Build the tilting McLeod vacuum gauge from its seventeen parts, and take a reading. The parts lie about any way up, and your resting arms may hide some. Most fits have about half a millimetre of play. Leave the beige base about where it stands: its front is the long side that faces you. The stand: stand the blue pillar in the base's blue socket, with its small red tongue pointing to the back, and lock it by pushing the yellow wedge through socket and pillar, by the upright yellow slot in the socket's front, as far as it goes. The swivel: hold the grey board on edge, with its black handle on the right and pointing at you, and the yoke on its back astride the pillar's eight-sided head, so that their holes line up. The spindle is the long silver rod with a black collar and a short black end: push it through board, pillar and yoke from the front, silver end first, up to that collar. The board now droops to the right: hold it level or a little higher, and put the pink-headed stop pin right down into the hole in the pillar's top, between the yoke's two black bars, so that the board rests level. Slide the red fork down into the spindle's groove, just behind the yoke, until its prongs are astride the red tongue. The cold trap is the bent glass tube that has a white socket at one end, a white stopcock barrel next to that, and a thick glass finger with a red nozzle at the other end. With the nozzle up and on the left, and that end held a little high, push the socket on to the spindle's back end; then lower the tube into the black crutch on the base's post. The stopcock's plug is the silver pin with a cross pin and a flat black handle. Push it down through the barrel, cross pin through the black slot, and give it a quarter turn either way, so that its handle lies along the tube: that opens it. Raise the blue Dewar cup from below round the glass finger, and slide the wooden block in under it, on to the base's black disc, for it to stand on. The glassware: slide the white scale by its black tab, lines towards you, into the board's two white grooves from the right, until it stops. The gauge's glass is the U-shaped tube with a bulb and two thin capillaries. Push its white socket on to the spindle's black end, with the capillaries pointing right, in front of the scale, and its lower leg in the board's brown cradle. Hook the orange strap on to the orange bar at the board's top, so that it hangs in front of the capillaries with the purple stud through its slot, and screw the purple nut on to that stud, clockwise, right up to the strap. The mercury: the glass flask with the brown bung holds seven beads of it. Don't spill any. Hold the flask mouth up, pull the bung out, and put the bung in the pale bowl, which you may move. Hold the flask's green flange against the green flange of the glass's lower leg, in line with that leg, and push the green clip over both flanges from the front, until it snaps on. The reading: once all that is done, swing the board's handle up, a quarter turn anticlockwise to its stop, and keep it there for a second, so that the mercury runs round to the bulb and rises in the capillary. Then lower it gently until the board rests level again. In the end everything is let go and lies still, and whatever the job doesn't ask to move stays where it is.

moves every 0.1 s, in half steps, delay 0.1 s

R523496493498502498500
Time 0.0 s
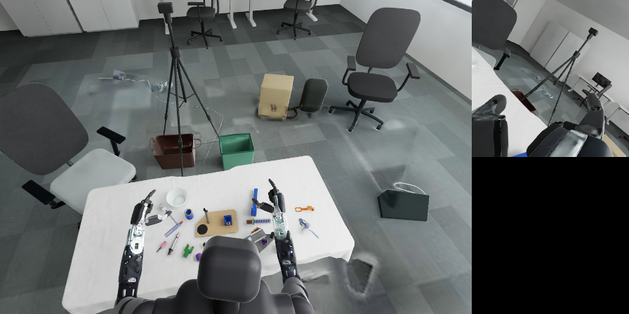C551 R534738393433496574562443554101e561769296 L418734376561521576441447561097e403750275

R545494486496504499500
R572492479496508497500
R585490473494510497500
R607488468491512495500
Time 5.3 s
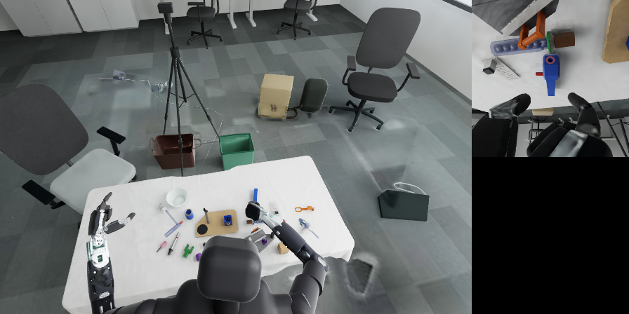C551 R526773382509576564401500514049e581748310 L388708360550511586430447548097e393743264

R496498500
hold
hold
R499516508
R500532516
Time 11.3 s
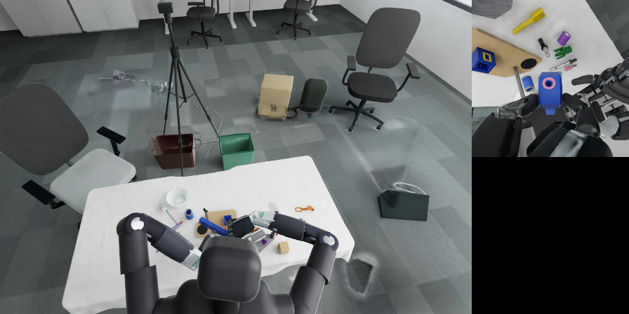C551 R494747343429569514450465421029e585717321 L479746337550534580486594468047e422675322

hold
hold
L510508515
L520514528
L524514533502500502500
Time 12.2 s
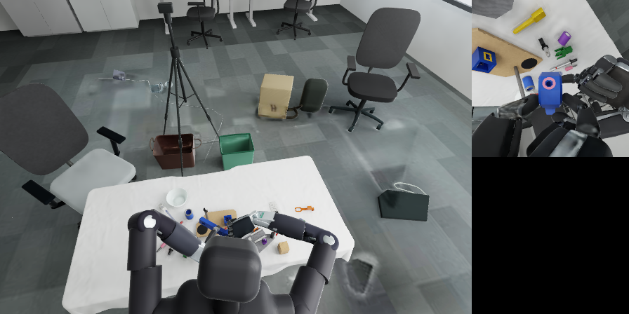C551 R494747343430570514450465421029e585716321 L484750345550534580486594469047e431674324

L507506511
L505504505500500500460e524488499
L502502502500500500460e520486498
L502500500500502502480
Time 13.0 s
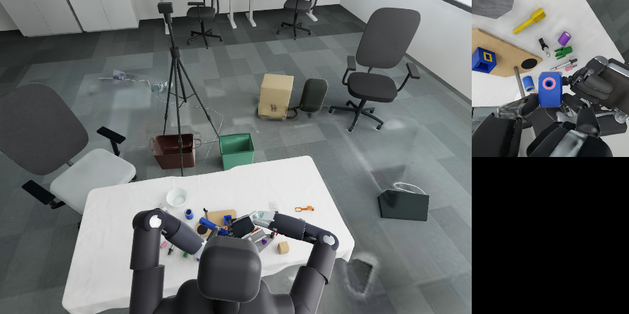C551 R494747343430570514450465421029e585716321 L485751347550534580485594469025e435672324

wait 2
R500500500500500500522
R500500500500500500522
R498500500500500500517
R500502500500500498506
hold
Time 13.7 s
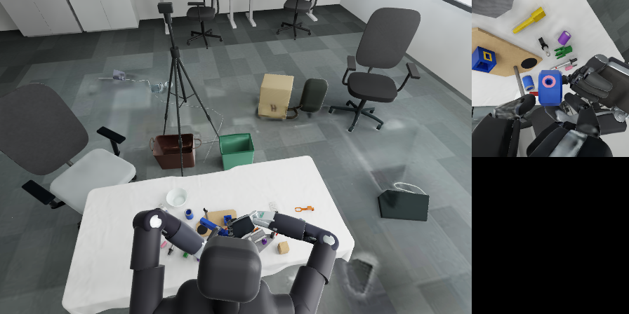C551 R494747343430569514450465421038e585716321 L486751347550534579485594469025e435672324

hold
hold
R508488499
R518472496
R526458497498500502500
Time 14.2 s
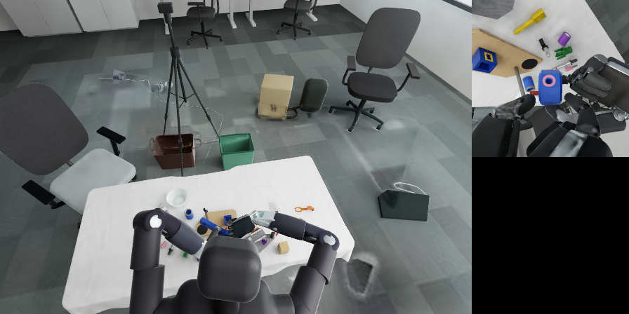C551 R495745343430570514449465421039e586715320 L486751347550534579485594469025e436672324

R530452496499502504500 Le524484495
R534466502491512511500 Le530480494
R537484505484520516500e534484466
R544496511476528521500e537492459 L501502508499494488490
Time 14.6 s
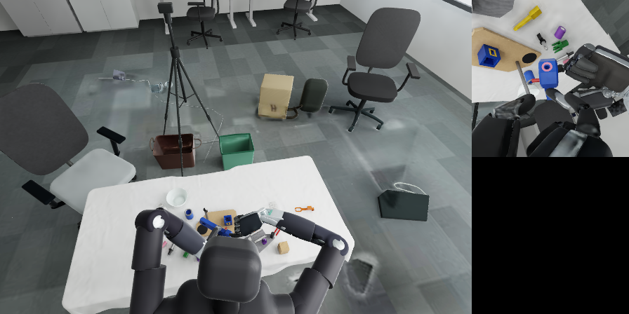C551 R501738343427567515447458426039e591712315 L486750347550534579485594469025e437670323

R548498514475532523500 L502504516499486476490
R557502517468540530500 L503504526498478464490e487522508
R561504519464544535500 L504506530497476456490e483528510
R565506520462546535500 L505504538500472448490
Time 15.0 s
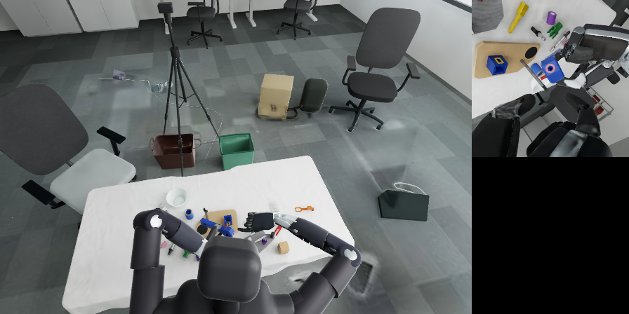C551 R511737346419554522443434452039e599711306 L487751350548525584507594468025e434675325

R565506518460546535500 L503508542497468440490
R567506518460548535500 L503510544496466436490
R567506520460548535500 L504510546496464434490
R565506520460546537500 L506510546496462432490
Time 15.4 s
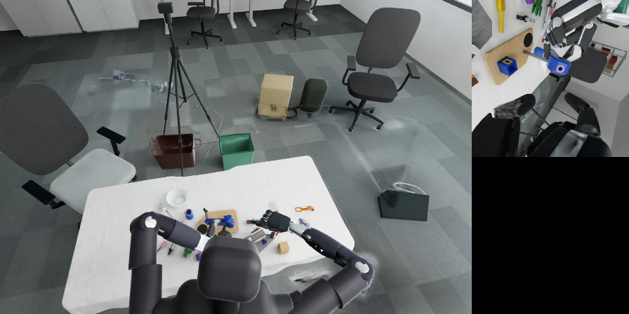C551 R525737351416540537455411493039e605711295 L488752359536507593553581473025e427687327

R565506518462546537500e515498458 L507512543496462432490e478584501
R565506518462548535500e513494458 L509512541496464434490e481588496
R564508516460548535500 L507514539494466434490
R561506517462544535500 L508512533495470442490
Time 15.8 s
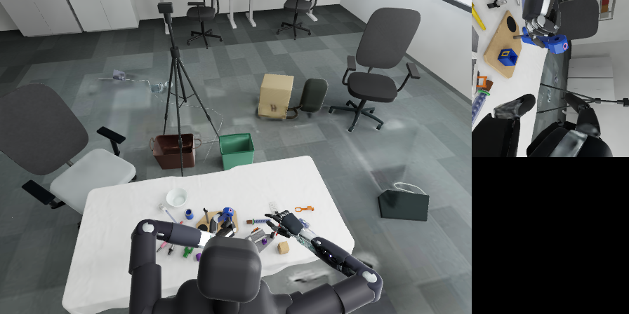C551 R538738356423530556485406531039e608709287 L489753369512497599589545490025e422703326

R559502517464542535500 L510510529496474450490
R550502514468538530500 L511508523497478460490e507558491
R544502511473532524500 L510508517496482466490e504556487
R523500505485518512500 L507510509495486472490
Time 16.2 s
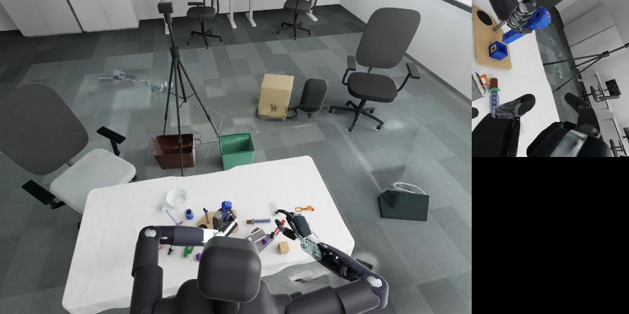C551 R550738359434529569520418553039e609705282 L490754375494497600599514506025e422714325

R506498501496504502500 L509506507497490478490
L510502503499494488490
L510500499499498494490e506512497
L510500497e504510498
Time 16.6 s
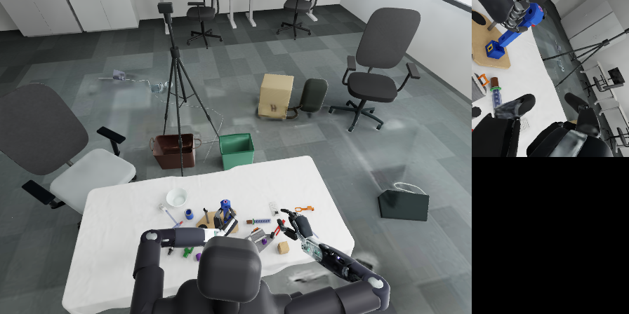C551 R552738360437530571525421556039e609704281 L490755377489499599599504511025e422719323

L507504495
L509500495
L509500495
L506500497
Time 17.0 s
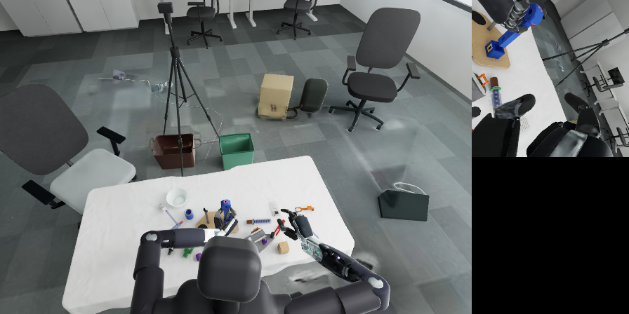C551 R552738360437530571525421556039e609704281 L491755377488499599599503512025e422721323

L504500498
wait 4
L502502500
L506504497
L504508500
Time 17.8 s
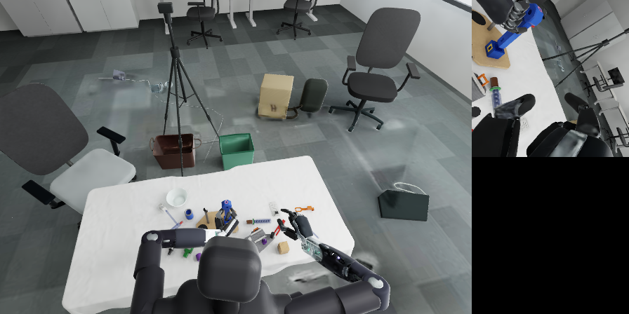C551 R552738360437530571525421556039e609704281 L492755376488500599599502512025e423721323

L500512500e498532486
L498512500e494538483
L496516500
L498514500
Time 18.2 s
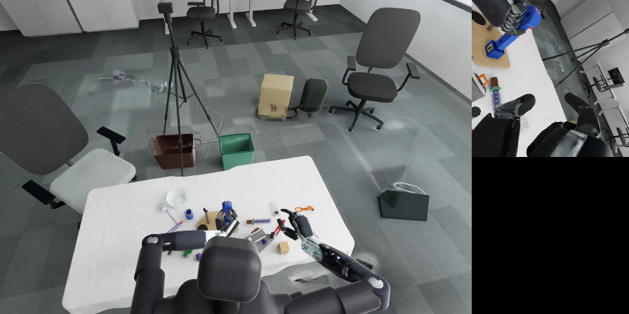C551 R552738360437530571525421556039e609704281 L492757376489500599599502511025e423725321

L500512500
L500512500e500530484
L498512500e498536480
L496516499494498503490
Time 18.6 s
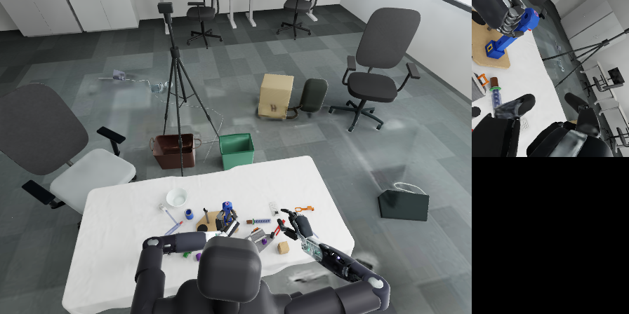C551 R552738360437530571525421556039e609704281 L492759376489499599599503511025e423728320

L496516499493498507490
L496514500499500504490
L496516502504500500490e500524484
L496516502e500528482
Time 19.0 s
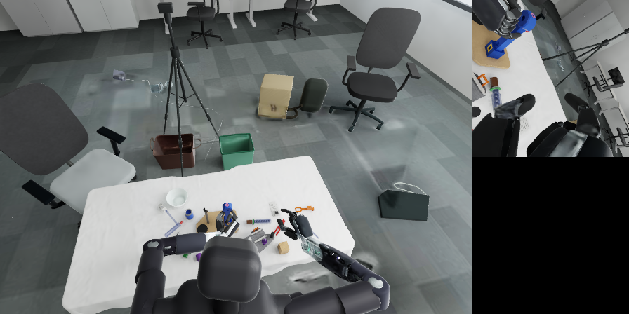C551 R552738360437530571525421556039e609704281 L492761376489500599599505511025e423731318

L496516500496498499490
L498512500
L498514500
L498514500502500500490
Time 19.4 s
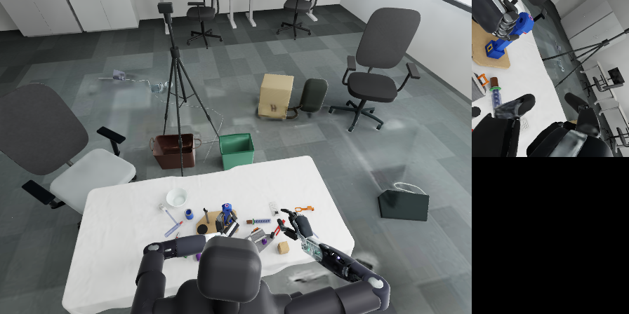C551 R552738360437530571525421556039e609704281 L492763376489500599599504511025e423734316

L498514500
L498514500
L498512500
L498510500
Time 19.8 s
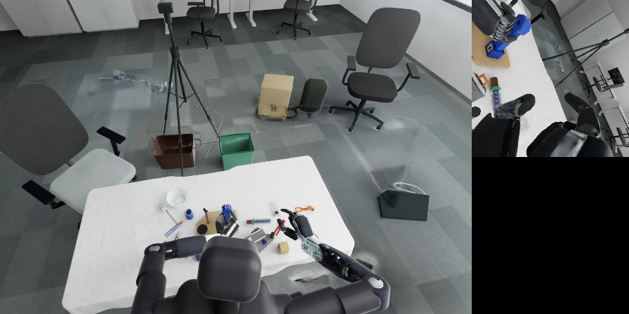C551 R552738360437530571525421556039e609704281 L492766376489499599599503511025e424735316

L498510500
L498510500
L498512500498500500490
L498508500
